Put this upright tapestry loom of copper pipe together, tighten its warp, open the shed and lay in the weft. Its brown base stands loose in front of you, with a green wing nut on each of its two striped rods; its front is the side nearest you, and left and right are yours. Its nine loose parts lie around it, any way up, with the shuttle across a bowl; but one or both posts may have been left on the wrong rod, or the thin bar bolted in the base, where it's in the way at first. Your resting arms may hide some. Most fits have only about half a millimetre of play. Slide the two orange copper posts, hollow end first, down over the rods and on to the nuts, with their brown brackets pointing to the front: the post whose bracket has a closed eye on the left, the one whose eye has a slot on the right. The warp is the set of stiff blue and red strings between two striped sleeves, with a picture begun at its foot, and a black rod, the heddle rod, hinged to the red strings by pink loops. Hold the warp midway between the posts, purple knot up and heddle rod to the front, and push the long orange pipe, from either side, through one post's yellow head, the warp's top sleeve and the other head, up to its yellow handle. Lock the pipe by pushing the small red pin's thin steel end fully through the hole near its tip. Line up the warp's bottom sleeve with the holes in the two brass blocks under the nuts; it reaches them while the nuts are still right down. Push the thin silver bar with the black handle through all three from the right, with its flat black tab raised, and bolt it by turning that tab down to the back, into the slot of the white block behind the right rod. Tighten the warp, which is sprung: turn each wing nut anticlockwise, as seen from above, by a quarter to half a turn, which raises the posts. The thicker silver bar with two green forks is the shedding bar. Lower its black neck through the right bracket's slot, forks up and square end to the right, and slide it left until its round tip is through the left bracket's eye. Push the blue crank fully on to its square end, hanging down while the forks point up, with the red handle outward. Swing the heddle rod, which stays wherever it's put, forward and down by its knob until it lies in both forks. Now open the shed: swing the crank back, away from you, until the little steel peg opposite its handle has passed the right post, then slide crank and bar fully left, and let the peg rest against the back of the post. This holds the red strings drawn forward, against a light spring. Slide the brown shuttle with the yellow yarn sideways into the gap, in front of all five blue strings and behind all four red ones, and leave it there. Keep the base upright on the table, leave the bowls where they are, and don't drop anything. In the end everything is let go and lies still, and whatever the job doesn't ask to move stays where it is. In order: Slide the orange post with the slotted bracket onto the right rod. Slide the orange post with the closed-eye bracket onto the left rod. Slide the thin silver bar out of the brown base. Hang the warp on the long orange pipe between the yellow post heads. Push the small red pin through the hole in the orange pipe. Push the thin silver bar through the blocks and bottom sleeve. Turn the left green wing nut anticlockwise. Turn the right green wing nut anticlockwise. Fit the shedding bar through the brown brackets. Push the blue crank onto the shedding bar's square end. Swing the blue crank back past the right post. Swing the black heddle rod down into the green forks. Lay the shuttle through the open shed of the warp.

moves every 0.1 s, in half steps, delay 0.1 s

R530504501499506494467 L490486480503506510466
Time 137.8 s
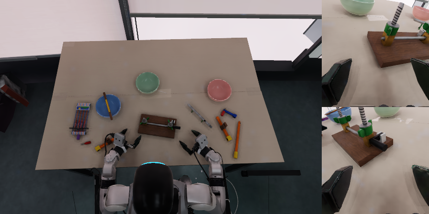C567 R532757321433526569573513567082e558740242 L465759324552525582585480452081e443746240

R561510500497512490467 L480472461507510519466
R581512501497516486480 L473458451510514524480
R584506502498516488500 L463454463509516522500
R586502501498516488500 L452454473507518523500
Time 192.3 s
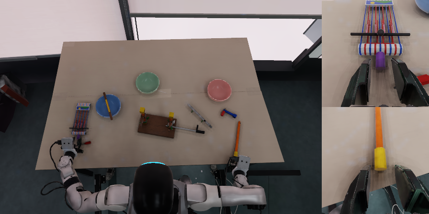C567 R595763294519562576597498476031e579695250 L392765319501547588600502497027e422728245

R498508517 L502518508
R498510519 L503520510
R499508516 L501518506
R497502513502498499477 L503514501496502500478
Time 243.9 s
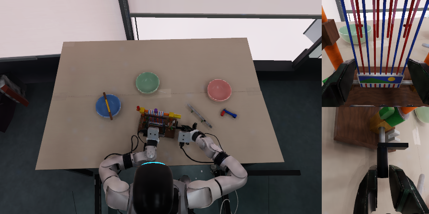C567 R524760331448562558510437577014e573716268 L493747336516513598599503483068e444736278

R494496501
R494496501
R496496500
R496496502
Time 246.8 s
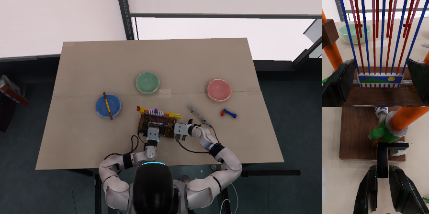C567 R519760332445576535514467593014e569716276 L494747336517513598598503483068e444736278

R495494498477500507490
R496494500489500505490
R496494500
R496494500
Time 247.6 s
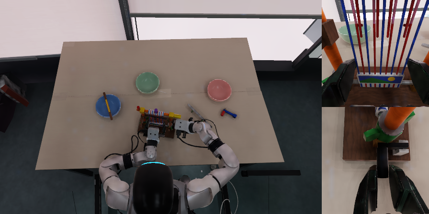C567 R519760332443578525515481597014e567715279 L494747336517513598598503483068e444736278

R496494502
R496496502 L500500500500500500509
R499498503 L500500500500500500509
R499498503503500501514 L499500494500500500505
L499498485
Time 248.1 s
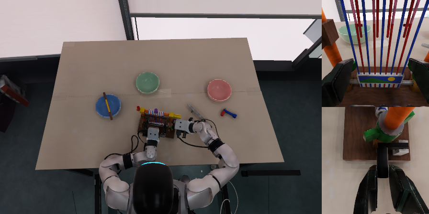C567 R518760332442577524515481597015e567715279 L494747336517513598598503483076e444736278

R504504500 L499498480
R515520494495504494490 L496498479
R515520494495504494490 L494498480
R516520496496506493495 L494496480
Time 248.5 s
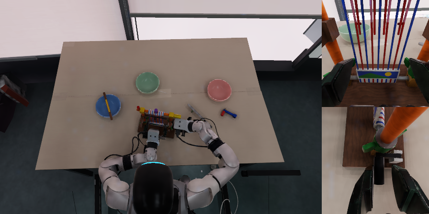C567 R517758332439575525513479597020e567715279 L494747333517513598598502482077e443737277

R513514500499506494514 L493498481502502504460
R508508498498502496514 L492500484504502507460
R509498495499498498507 L490502489505504509460e487504484
R511492495 L489502492503504510460e487504484
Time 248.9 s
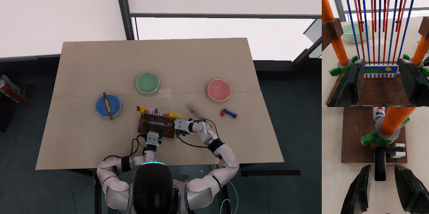C567 R518760333442577526516479597030e567715279 L493746330518512598598504481044e442737276

R513488495 L487498497505504509468
R509486495 L489494501506504508486
R509484495 L489498501505504509500
R508484494 L488500499505504509500
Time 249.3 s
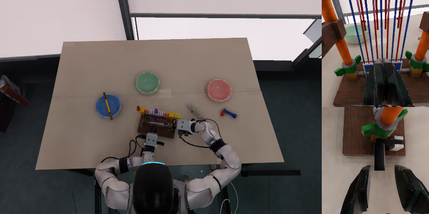C567 R521758332443578526515479597030e568714278 L491747329520511597597511479000e440736274

R508484494 L490502498503506510500
R508484494 L490500498505506509500
R506482495 L493500499505506509500
R508482494 L493500499505504509500
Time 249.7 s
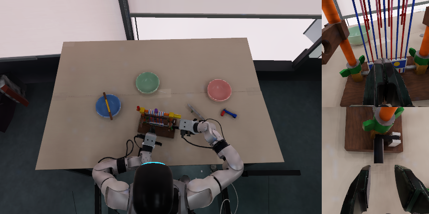C567 R524756331443578526515479597030e570712277 L490747329522511597596516476000e437735274

R508484494 L489500501505506511500
R508484494 L486500503506508515500
R503484492502500504470 L479498504509512522500
R497484490503500505470 L476500506510514528500
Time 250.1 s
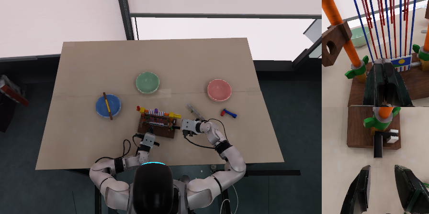C567 R526754330443578526515479597023e571710275 L488747330526510596593524473000e434733273

R488486490506502508484 L471500506511516535500
R484488490509502509500 L470500507512518537500
R479488490509504509500 L468500508512518537500
R478486491511504508500 L469500509510518537500
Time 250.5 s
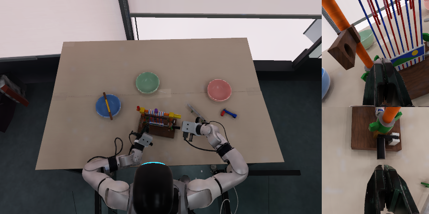C567 R525752328441575529516476596000e573710273 L482747331533510594583544466000e429726273

R468486485514506511500 L467498510510518537500
R459486481517506511500 L463498512511518539500
R454482481520506512500 L460500509509518540500
R455482483520508512500 L460498509509518540500
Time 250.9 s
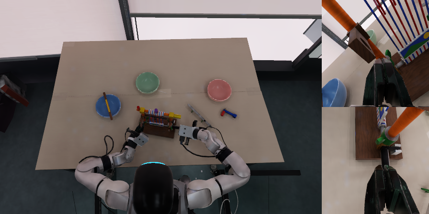C567 R520751325439569538521468592000e574710270 L477747333541513590566564460000e424719271

R458484484517508511500 L460506505507516539500
R458486484517508511500 L459514503507516539500
R458490488514506511500 L466528508507516539500
R461496493512506510500 L472538516506516537500
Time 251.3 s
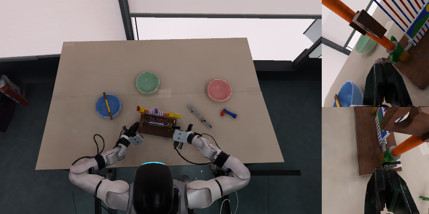C567 R513748323437561549528459587000e574712268 L471748334547520586544579457000e422714270

R472502499507504505500 L487530523504510525500
R485508501 L497518524502502512500
R490510503 L501508524e508520507
R489508505 L500508527e510520506
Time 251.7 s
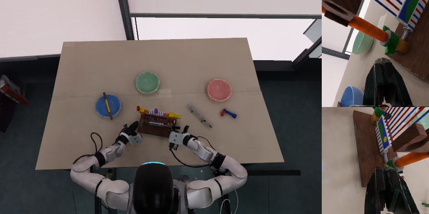C567 R509748323436556552531457585000e573716269 L471753337551525582531584455000e423715271

R491510505 L498498517
R491510505 L498494505
R491510505 L503492492
R492508506 L504492487
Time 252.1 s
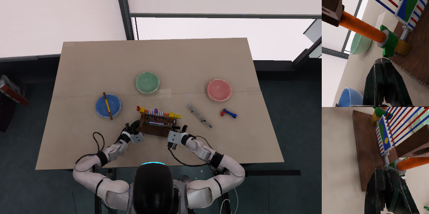C567 R507749324436556552531457585000e572717270 L472754338549526583530584455000e424717272

R501506506 L505492484
R510502506 L505494484
R515498503 L507496483
R518498504 L506496481
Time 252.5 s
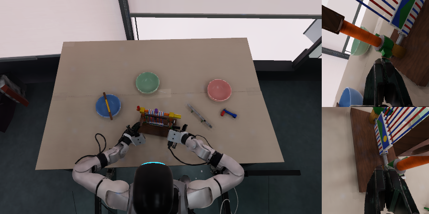C567 R508750325437557553531456584000e571718271 L473754336549526583531585456000e423717271

R516496505 L509496486
R521498510 L513496491
R524498512 L517498494
R523496515 L521496493
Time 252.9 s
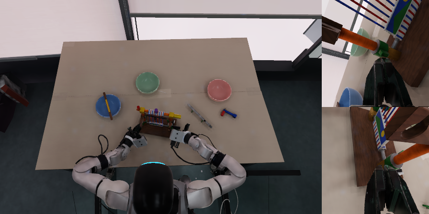C567 R511750325435557551530457585000e572716269 L475753333548526584530585456000e423718271

R520496517 L519496497
R518496518 L520496499
R517496520 L521496501
R516494523 L521496501
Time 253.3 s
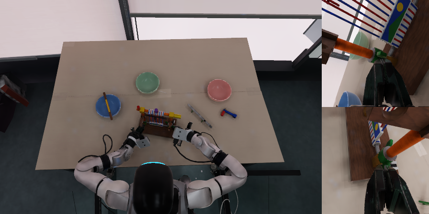C567 R514750328436557551531458585000e573716269 L479753333548526584530585457000e425719272

R510494524 L519494506
R507494526 L516494510
R499494525 L514494513
R496494522 L509496518
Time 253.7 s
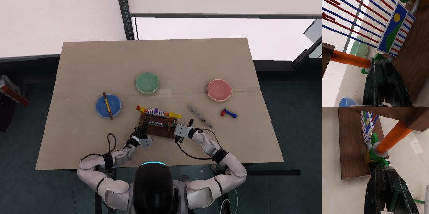C567 R516750331436557552531457585000e572716270 L483753333550525583530585456000e426720274

R497494515 L500496518
R496496513504500503500 L494496514
R495496516505500506500 L491494509
R495494516507498505500 L491494509
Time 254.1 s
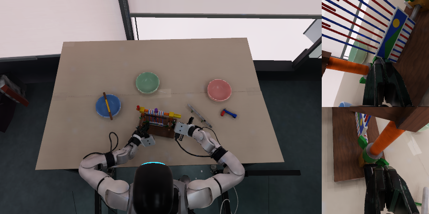C567 R516750334436556552531457585000e571717272 L484753334550526583530585456000e428721276

R492492515514498515500 L491494509
R489492517523498527500e488540486 L491494509
R489492513521498523500e488538486 L493494508
R494488510514500511500 L492496506
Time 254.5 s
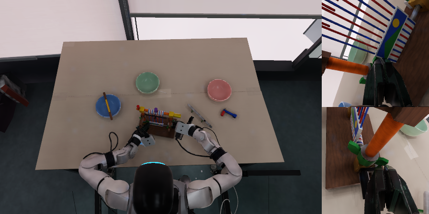C567 R515750336431546556536455582000e570720271 L485753334550526582530584455000e428721276

R496486505508498503500 L492496506
R496490500 L492496506
R495494498 L494496505
R495494498 L496496505
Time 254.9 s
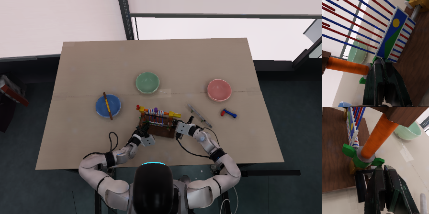C567 R515749337430542558537452580000e569722270 L484753334550526583530584455000e428721276

R496496500 L496496502
R496498500 L506502495
R497498499 L508504494
L508504494
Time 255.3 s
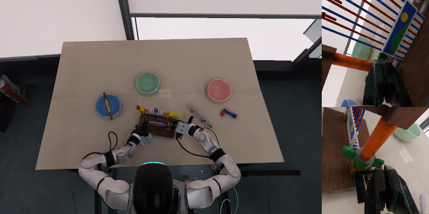C567 R515749337430542558537452580000e569722270 L483752336547525585531585458000e427721276

L506504495
L506504495
L504504495
L503504496
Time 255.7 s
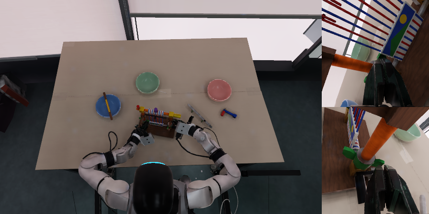C567 R515749337430542557536452580000e569722270 L483752336548525584531585457000e427721276

L503502496
hold
hold
hold
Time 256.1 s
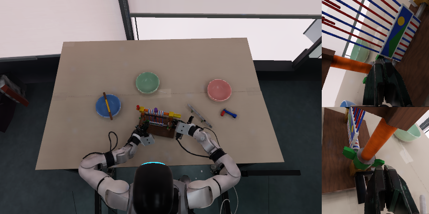C567 R515749337429542557536452580000e569722270 L484752335549525584531585457000e427721275

hold
R525490487500502500540 L488496477497502499538
R550480474500506500540 L479490455495502496538
R544482480500506500529 L484490461495502496527
R547492500501514502509 L504492473489506488508
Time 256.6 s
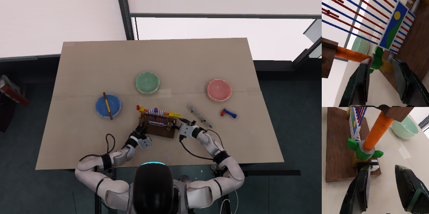C567 R520747334430542558537451579035e572720267 L480751331549526583530584455033e425719273

R562506515500522500500 L509500482483508484500
R585516521499528498500 L504502482479508481500
R589516524501530497500 L505498484478508480500
R590518526501532497500 L506498486477508478500
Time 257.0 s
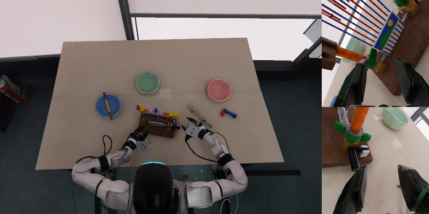C567 R529748335437541566545451574040e574718263 L481751327555530578535577446037e423716271

R590520526500532496500 L505498488478508480500
R592522525500534496500 L503498489477508481500
R593524524500534496500 L502496490477508481500
R591526520498534496500 L502494490477506481500
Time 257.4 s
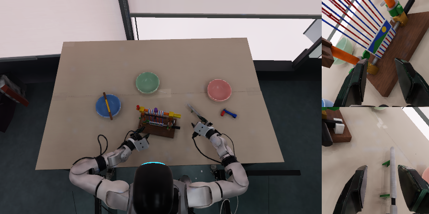C567 R543751339450542576556449565040e574719262 L483751325563533570539565434037e421714269

R565518514498524496500 L501490488473508478500
R537510506499514498500 L499486485469510475500
R518506500499506498500 L496480484466510473500
R512506498 L497476481465510471500
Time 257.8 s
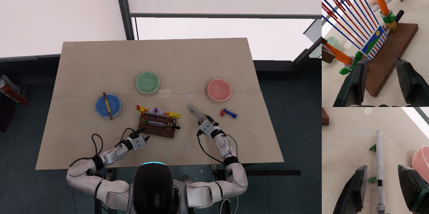C567 R551753342459542581562448559040e574720262 L483750322571536560541547422037e420711267

R512506498 L495472482465510471500
R512506498 L495468482467510472500
R511506499 L493466481467508472500
R509504500 L490464480466508473500
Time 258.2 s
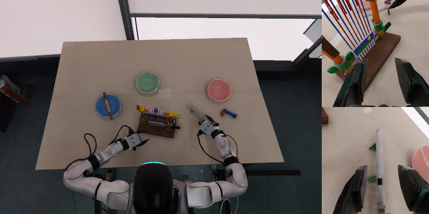C567 R552753342459542581562448558040e574720261 L483747317581536546540523411037e419708265

R506502499 L488462481466508473500
L488462481466508473500
L487460480467508470500
L485460481467508470500
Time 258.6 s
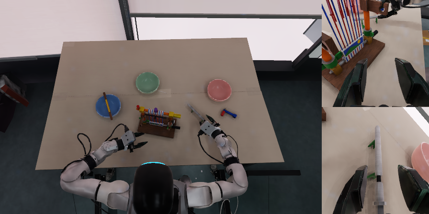C567 R553754342460543581563448558040e574720261 L482742312589532532535497406037e418704263

L485460481468506474500
L486466485473506478500
L487472489477504481500
L490482498486500487500
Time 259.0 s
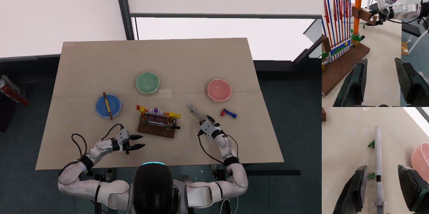C567 R553754342461543581563448558040e574720261 L481736307595523521527475407037e417701261

L489484501488498490500
L488484499489498492500
L487482497488500490500
L490482498488500490500
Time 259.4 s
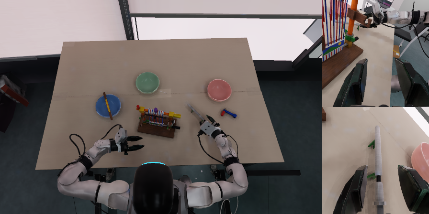C567 R553754342460543581563448558040e574720261 L480734305597519517523466409037e417701261

L490482498488500490500
L489484501491498491500
L489488505495496494500
L491492509
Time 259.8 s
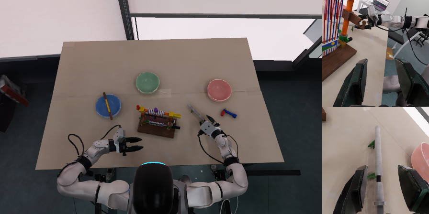C567 R553754342460543581563448558040e574720261 L479732304598515514519459410037e417700260

L491496509
L493496508
L493496508
L493496508
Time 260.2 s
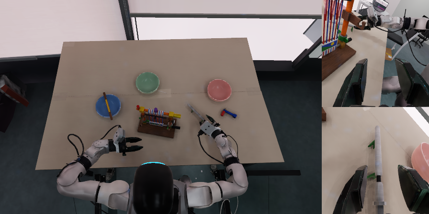C567 R553754342460543581563448558040e574720261 L479732304598515514519459411037e417700260

L495498507
L496498505
L497498504
hold
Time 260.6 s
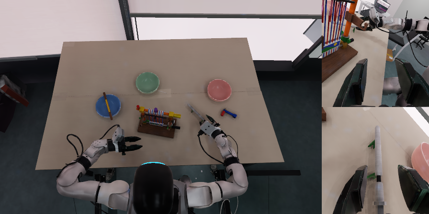C567 R553754342460543581563448558040e574720261 L478731305598514515520459411037e417700260

hold
hold
hold
R495510512498500501485
R490518521498502501485
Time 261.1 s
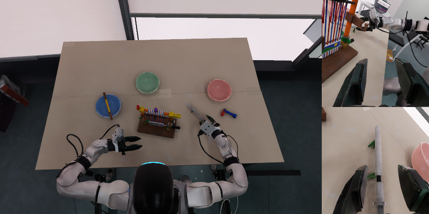C567 R553754342460543581563448558037e574720262 L478731305598514516520459411037e417700260

R493518522500502500492
R495520516
R494516514
R492512515
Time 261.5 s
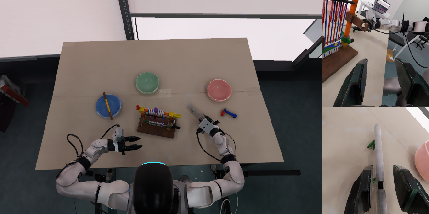C567 R552757345461543582565449557026e572722264 L478731305598514516520459411037e417700260

R493508513
R492508511
R490508512
R489510513
